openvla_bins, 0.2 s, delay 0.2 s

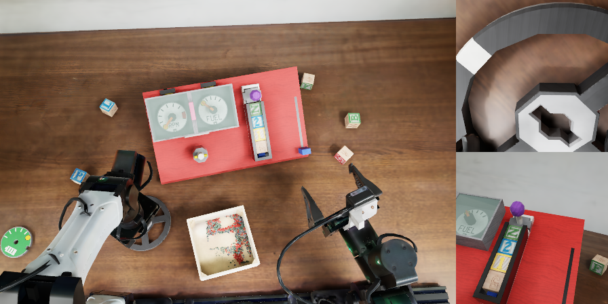R 196 57 735, -42 -83 36, 90 -43 8, 99. L -202 165 860, -2 41 91, 54 -76 35, 66. Camera 895, 1 -36 -93

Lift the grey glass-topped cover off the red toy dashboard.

128 128 128 128 128 128 255 138 96 119 142 131 154 145
